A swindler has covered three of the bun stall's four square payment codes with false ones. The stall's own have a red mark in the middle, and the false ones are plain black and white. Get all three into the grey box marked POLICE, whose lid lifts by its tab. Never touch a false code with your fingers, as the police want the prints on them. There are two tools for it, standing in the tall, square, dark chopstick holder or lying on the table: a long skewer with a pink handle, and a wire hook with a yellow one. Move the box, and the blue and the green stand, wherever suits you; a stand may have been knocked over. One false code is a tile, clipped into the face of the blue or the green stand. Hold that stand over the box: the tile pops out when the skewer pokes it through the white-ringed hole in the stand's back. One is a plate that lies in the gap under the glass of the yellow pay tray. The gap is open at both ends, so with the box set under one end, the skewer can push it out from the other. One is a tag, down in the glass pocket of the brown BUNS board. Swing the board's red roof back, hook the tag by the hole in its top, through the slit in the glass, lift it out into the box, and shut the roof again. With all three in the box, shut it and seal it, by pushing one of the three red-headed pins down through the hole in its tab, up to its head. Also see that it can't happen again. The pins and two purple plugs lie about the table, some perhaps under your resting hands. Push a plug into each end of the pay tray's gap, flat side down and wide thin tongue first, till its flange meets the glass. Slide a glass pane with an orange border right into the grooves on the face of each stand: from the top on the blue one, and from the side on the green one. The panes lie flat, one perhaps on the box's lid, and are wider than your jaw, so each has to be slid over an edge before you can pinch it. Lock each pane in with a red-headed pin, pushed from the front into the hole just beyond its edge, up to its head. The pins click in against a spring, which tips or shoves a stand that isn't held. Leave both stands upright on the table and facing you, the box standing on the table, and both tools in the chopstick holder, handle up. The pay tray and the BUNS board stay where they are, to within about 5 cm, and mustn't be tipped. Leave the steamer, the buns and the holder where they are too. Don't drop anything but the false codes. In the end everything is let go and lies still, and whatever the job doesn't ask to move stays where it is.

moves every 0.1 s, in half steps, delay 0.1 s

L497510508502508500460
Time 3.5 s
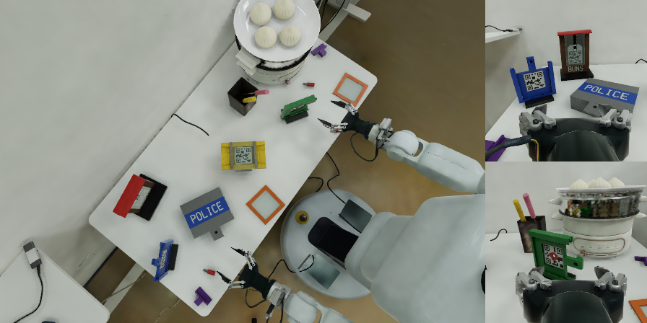C581 R575768344423533555560508580091e703714252 L482765208418533546551508586091e619717131

L495520514506518503460
L491532513508526503460e426492433
L491542515508530503460e411492427
L496548520506534503460
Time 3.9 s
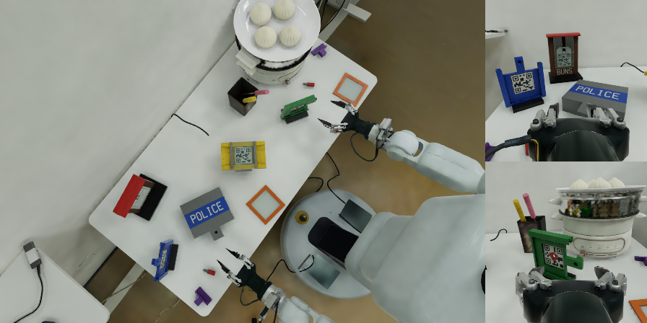C581 R575768344423533555560508580091e703714252 L481769211425528560563504578042e611717124

L498548518506534501465
L493532505502518500481
L494526503502516502500
L503524512506522503500
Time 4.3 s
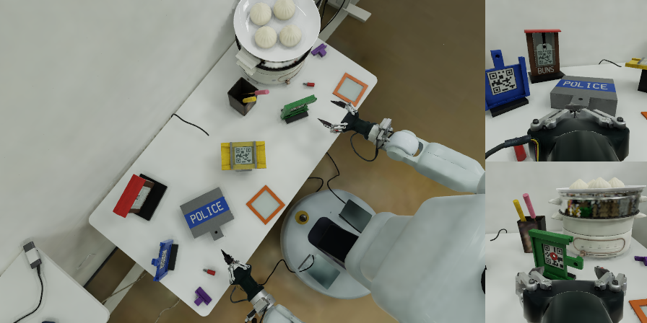C581 R575768344423533555560508580091e703714252 L481776214438524575577502564000e598718118

L496528504504518502500
L498520504502510500500
L498516504502510500500
L501512506504512500500
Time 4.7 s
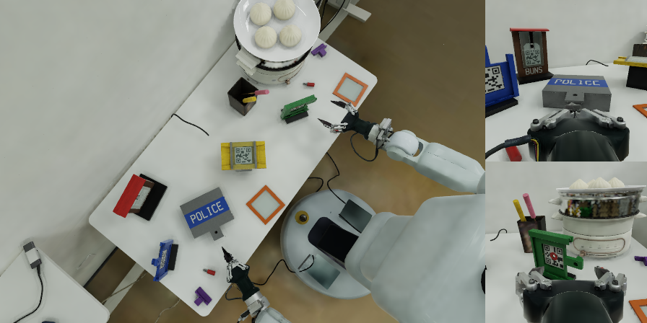C581 R575768344423533555560508580091e703714252 L481779216447521582584501554000e591719118

L498516502502512500500
L500518504502514502500
L500516504502514502500
L500514502502508500500
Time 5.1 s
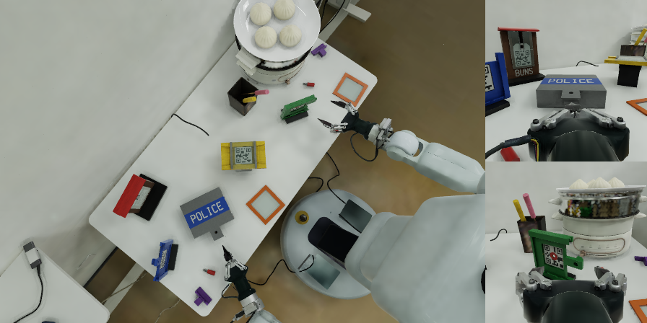C581 R575768344423533555560508580091e703714252 L481782217455519587589501545000e585720118

L498506500
hold
hold
hold
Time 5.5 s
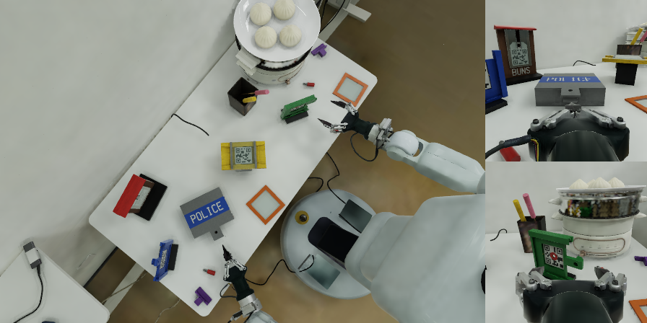C581 R575768344423533555560508580091e703714252 L481783217457518588590501544000e582721119

L493504513
L488506525
L483508533
L483510535
L486496525498500498500
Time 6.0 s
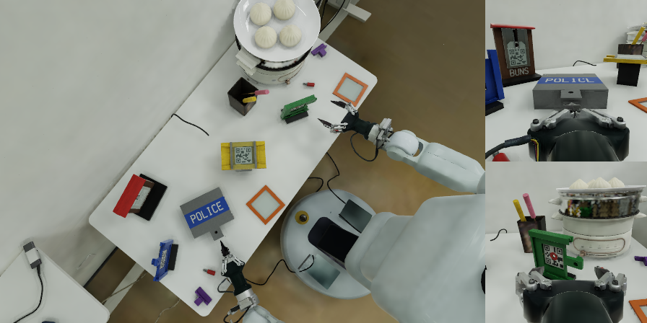C581 R575768344423533555560508580091e703714252 L478784221457518589590501543000e580723121

L493482515496500498500
L495466514494500499500
L493458513494500499500
L490446521496500500500
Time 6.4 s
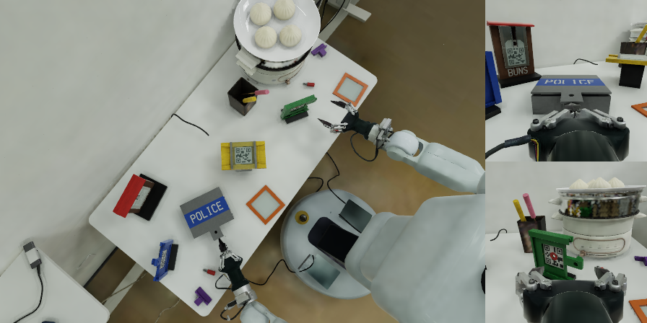C581 R575768344423533555560508580091e703714252 L476781225457522588590501544000e579723121

L487442527496500500500
L487438529
L487438527498502500500
L488440525
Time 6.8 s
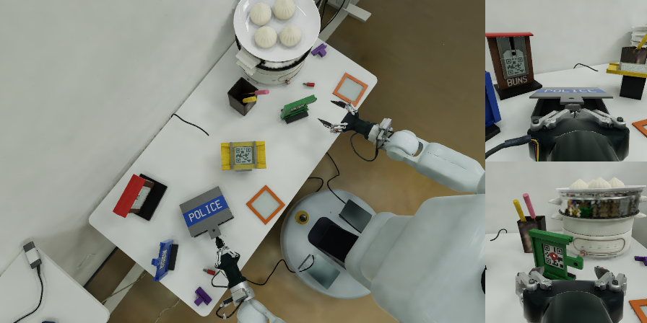C581 R575768344423533555560508580091e703714252 L474771229458526587590501544000e578721119

L485436527498500502500
L483442531
L482444536498500500500
L480448538
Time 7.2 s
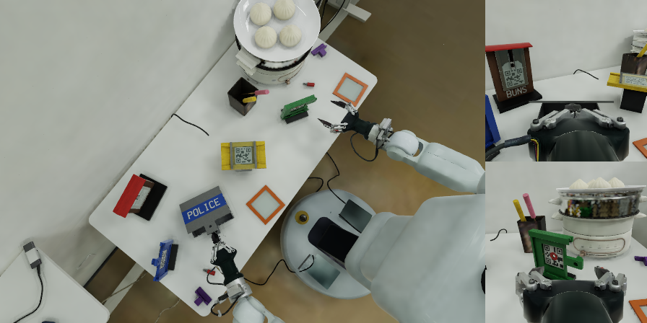C581 R575768344423533555560508580091e703714252 L471761235458529586590501544000e574721119

L482446540
L482452542498502500500
L482458544
L477460548498500502500
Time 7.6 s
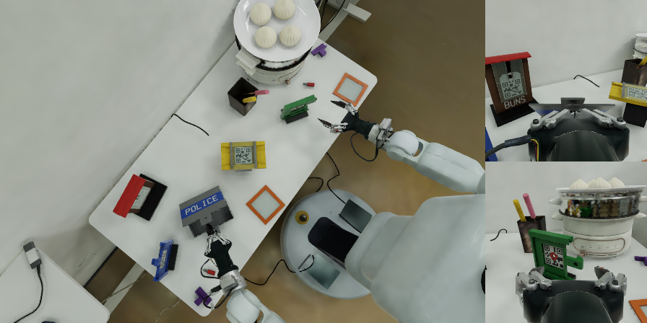C581 R575768344423533555560508580091e703714252 L468753242459531586590500543000e568722122

L477468550
L477466552498500500500
L477470552
L475478552498500500500
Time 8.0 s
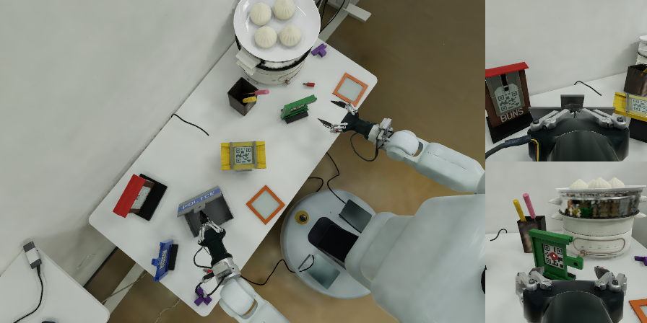C581 R575768344423533555560508580091e703714252 L462746253458533585590501544000e560725129

L475488554
L475492554498500500500
L475494550496500498500
L485496533e464496519
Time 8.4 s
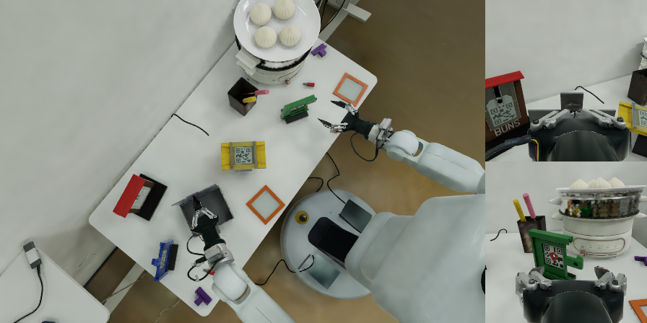C581 R575768344423533555560508580091e703714252 L457745263459535584590501544000e553727136

L495496514e482494500
hold
L505494486
L510488477
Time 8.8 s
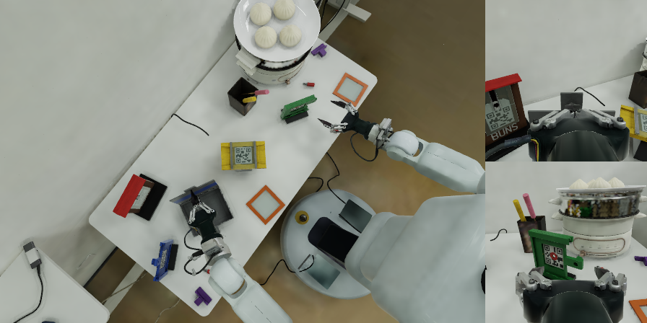C581 R575768344423533555560508580091e703714252 L457744265459536584590501544000e550726137

L510488477
L510490483
L510492483e499484472
L508494483e495480469
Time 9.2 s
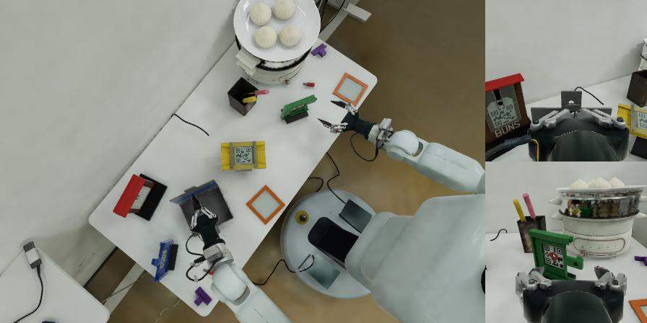C581 R575768344423533555560508580091e703714252 L459742261459535584590501544000e551725134

L507496487
L511496491
L507492489
L505492486e496484478
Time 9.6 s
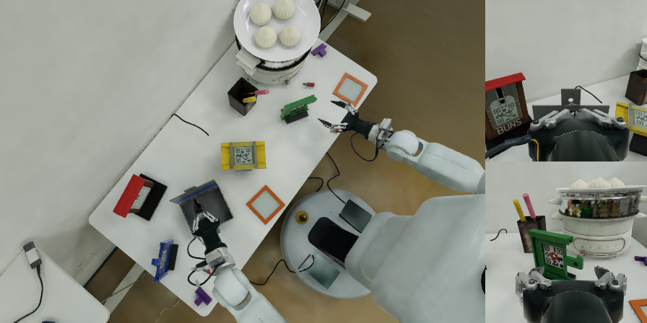C581 R575768344423533555560508580091e703714252 L460741258459536584590501544000e551722129

L503496490e494486481
L504500498
L504500502
hold
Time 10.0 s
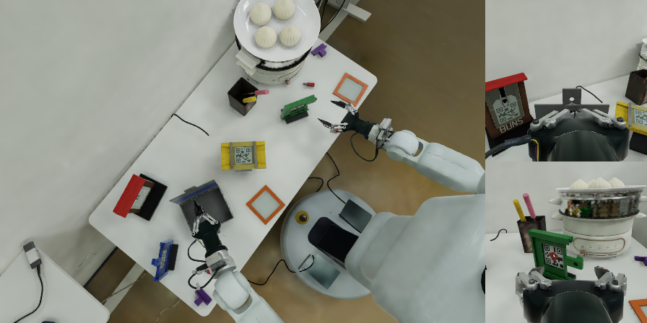C581 R575768344423533555560508580091e703714252 L460741257459536584590501544000e551721127

hold
L486500499502496502500
L468500497504492504500
L448504495505486507500
L434504492507482509500
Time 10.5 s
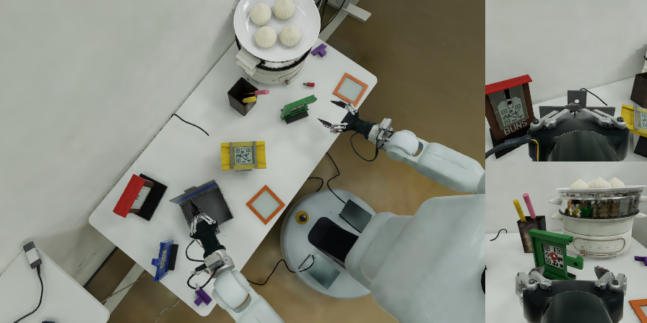C581 R575768344423533555560508580091e703714252 L454740256453532582587503549000e551722129

L434508492507482507500e494512526
L432510492506482505500e489512527
L432510492506484505500
L432510492506484505500
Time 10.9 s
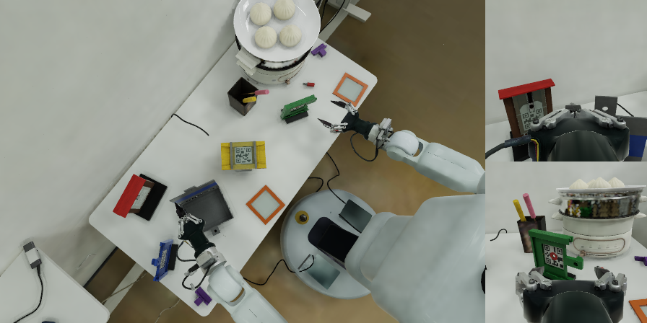C581 R575768344423533555560508580091e703714252 L443741255443526578581504558000e550725134

L432514492506484505500
L434512494506484503500
L438514494504484500500
L448510497504488500500
